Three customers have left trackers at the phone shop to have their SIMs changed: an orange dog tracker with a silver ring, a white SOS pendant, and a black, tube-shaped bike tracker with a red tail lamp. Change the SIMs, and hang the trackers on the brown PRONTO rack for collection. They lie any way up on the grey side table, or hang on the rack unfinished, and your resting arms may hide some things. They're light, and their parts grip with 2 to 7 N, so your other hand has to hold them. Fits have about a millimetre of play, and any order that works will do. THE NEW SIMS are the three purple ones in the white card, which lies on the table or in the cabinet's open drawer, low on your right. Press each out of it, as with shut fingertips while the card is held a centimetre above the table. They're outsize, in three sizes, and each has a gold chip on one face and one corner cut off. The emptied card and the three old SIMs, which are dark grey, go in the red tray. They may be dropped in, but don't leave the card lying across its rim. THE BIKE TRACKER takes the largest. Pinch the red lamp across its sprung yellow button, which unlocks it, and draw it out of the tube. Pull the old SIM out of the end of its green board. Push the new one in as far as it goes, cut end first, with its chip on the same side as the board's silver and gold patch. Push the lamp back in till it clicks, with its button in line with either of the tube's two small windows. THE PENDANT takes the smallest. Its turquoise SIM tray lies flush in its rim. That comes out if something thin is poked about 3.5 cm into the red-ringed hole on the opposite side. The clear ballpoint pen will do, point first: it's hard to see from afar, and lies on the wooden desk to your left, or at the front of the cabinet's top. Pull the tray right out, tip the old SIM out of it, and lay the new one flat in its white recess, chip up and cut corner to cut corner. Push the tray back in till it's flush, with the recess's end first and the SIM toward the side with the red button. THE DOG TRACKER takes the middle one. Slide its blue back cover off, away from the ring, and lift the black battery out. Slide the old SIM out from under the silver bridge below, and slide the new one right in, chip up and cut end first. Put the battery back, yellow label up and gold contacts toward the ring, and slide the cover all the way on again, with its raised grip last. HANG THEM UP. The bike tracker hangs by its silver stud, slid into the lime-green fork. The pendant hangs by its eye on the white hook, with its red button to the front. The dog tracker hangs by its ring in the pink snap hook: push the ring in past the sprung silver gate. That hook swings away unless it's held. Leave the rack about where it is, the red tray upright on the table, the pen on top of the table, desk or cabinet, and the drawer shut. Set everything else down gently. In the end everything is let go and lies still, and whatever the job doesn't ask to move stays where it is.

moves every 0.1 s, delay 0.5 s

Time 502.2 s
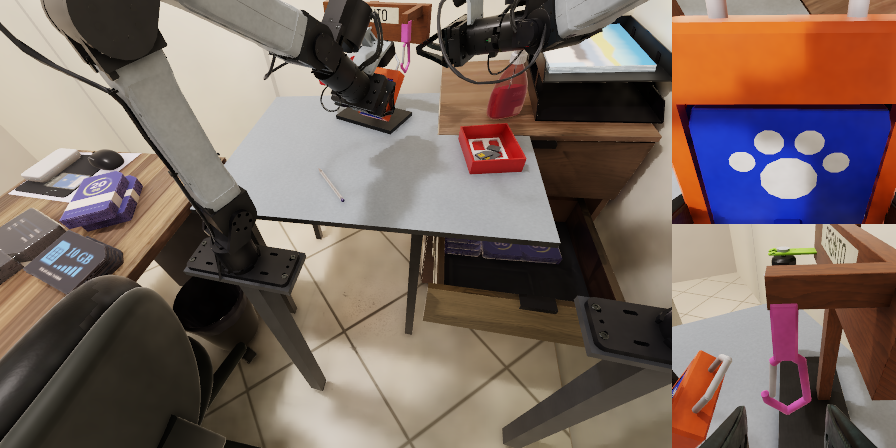C547 R538562419425522562564501577039 L514585407544571556577502436070

R495495507 L502512498497500502490
R495498507 L502512498497500502490
R497500505 L502512498497501502490
R499500502 L501510498497500502490
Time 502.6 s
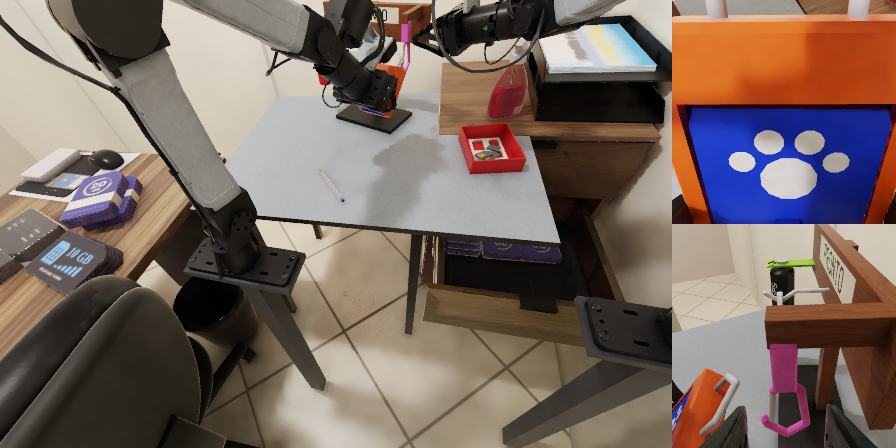C547 R536558421425523563564501577039 L515584407544571556577502437070

L501506498
L501502499
hold
hold
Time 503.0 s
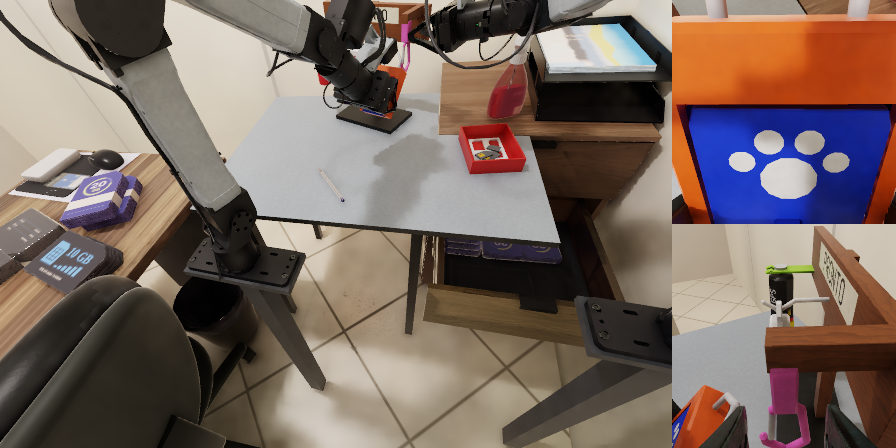C547 R535557422426522563565500576039 L515585407543571555577502437070

hold
hold
hold
hold
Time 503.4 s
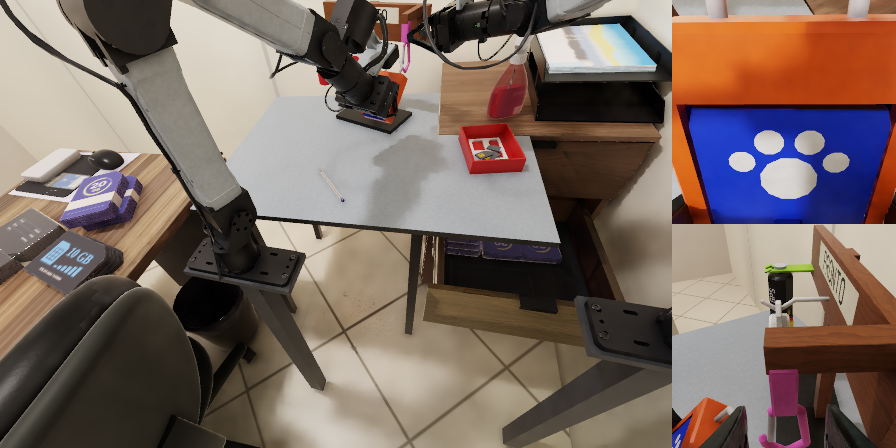C547 R535557422426523563565500576039 L516587407542573553577502436070

hold
R497500503 L500501501500501501490
R494501505500500501500 L499501503
R493503506500501501500 L499502504
R495505504 L499501502
R496504504 L499501502502501501490
R496502505501501502500 L498500503
R494502506 L497501505502501502490
R494504505 L498501505502501502490
R497503504 L498501505
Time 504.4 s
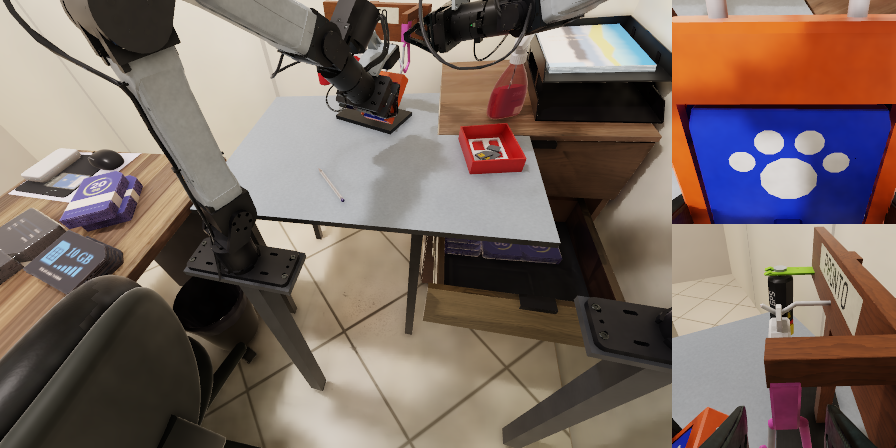C547 R533558423426522563565500576039 L516587407542574553577501436070

R499500503 L498499505
R501499502 L498498504
R501499502 L498498505
L498498504
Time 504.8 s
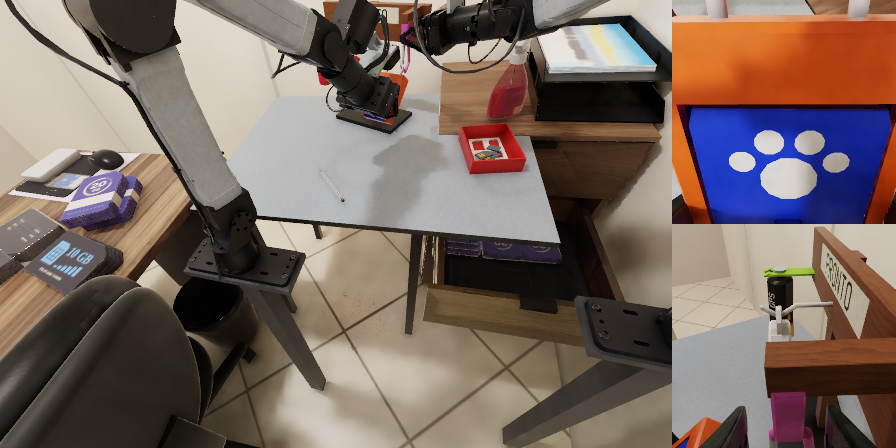C547 R531559425426521564566500576039 L516588407542574552577502436070

L498498504
L498498503
L498499503
L498499502
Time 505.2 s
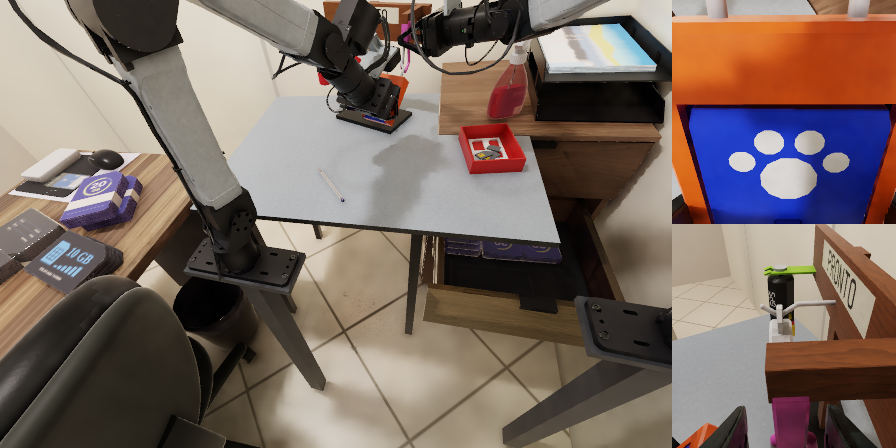C547 R530559425426521564566501575039 L516588407542574552576502435070

hold
hold
hold
hold
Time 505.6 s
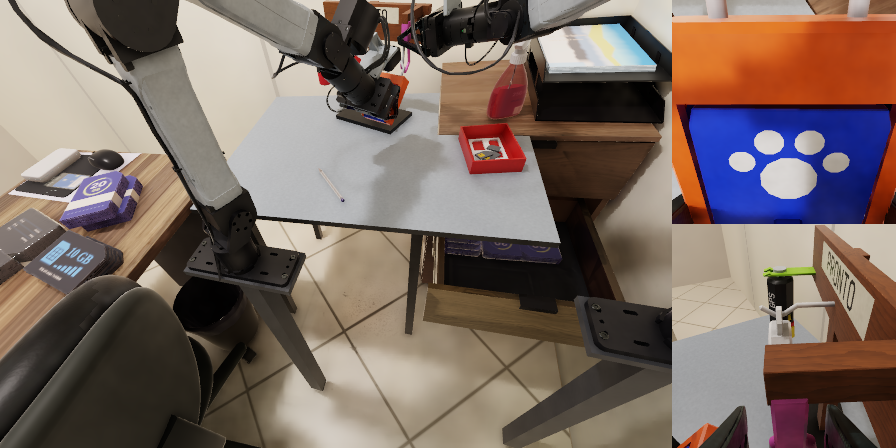C547 R530559425426521564566501575039 L516588408542574553576503435070

R501500500501501500462
R501501500501501500462
R500502499500500500486
R500502499500500500487
R500502499500500500487
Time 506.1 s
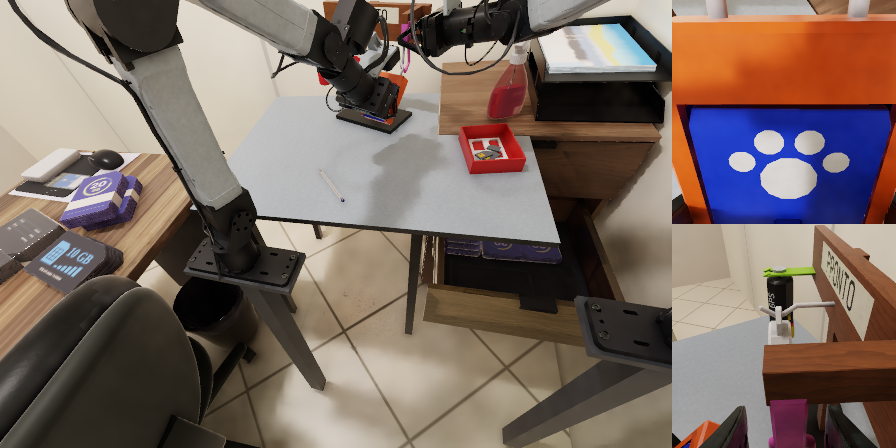C547 R530559425426521564566501575039 L516588408542574553576504435070

R500502499
R500502499
R500502499
R500502499
R500502499
R500502499
R500502499
R500502499
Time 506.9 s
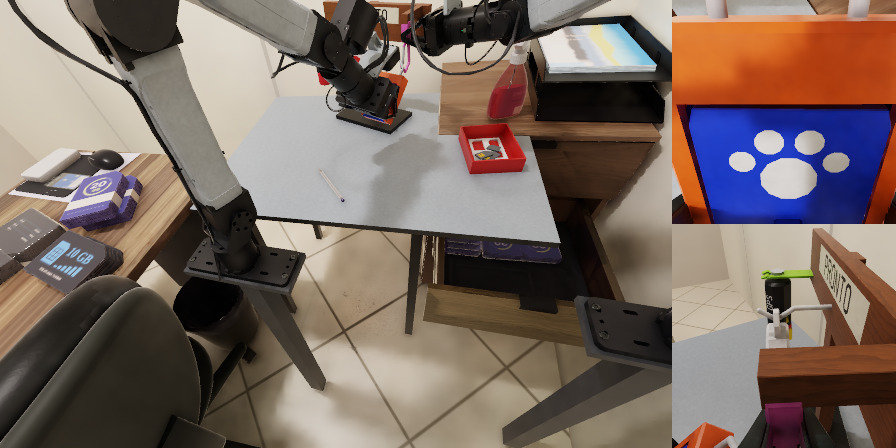C547 R530559426426520565566500575014 L516588408542574553576504435070

R500502499
R500502499
R500502499
R500502499
R500502499
R500502499 L502501502
R500502499 L504501505
R500502499 L506502507
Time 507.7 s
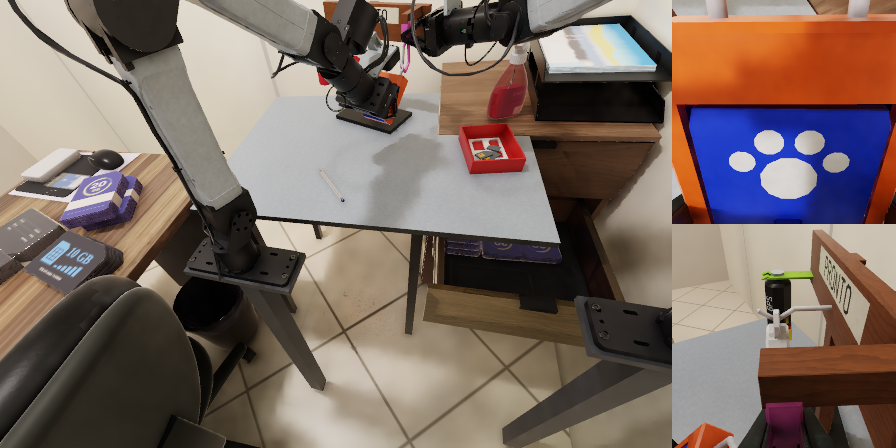C547 R530559426426519565566500575014 L516588408542574553576504435070

L508503508
L508504508
L507504507
L508504508
L507503508
L506503506
L505502504
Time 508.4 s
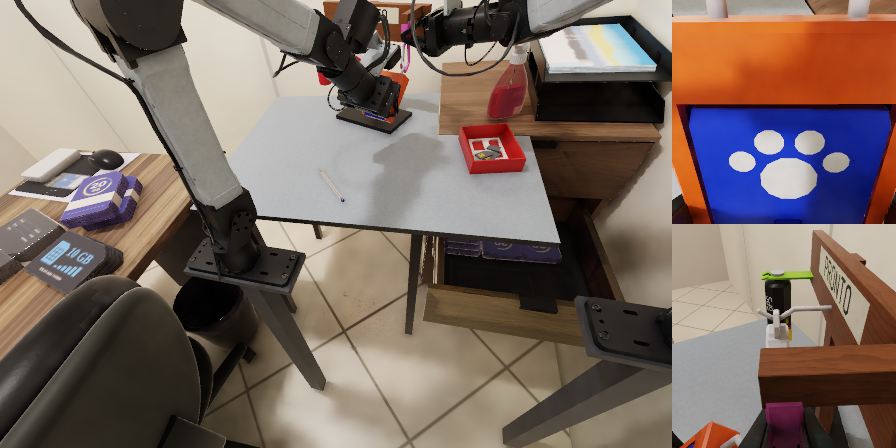C547 R530559426426519565566500575014 L517588409542573553576504435070

L505502504
L505502504
L505502504
L503501502
